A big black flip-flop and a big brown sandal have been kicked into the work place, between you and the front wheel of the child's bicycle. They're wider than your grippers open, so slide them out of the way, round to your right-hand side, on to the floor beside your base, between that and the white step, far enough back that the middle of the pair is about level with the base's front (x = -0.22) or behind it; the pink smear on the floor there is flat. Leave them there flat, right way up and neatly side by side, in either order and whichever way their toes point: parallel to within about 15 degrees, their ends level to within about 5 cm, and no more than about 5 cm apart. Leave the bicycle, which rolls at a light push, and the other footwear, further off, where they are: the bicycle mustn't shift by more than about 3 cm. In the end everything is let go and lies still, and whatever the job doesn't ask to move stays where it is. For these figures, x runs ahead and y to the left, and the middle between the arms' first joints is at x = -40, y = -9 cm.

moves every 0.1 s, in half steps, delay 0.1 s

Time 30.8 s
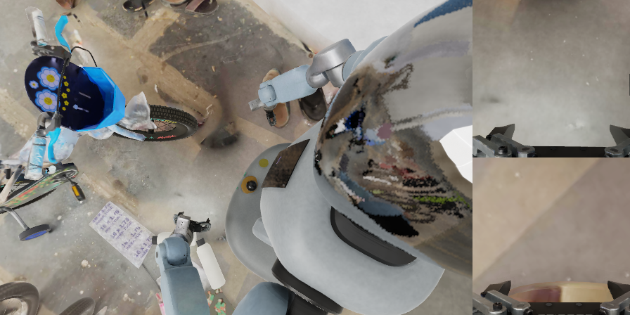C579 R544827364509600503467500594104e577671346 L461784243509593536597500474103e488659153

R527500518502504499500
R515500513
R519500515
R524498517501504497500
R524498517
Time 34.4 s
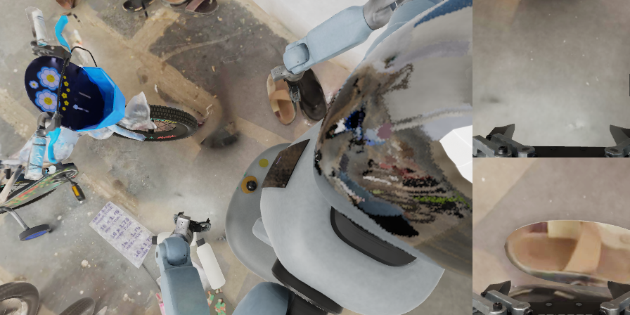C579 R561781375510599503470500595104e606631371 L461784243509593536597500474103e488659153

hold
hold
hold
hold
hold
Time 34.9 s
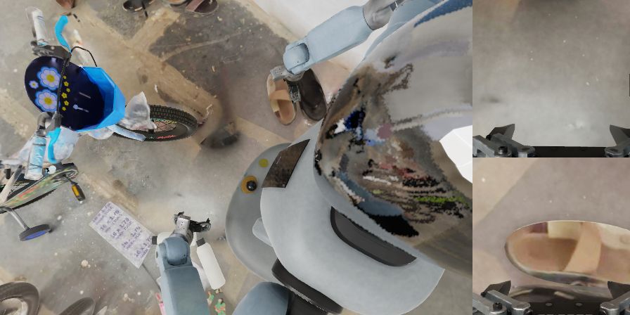C579 R561781375510599503469500595104e606631371 L461784243509593536597500474103e488659153

hold
hold
hold
hold
hold
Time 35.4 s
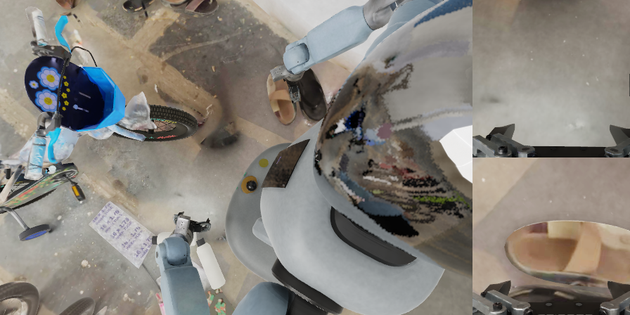C579 R561781375510599503469500595104e606631371 L461784243509593536597500474103e488659153

done
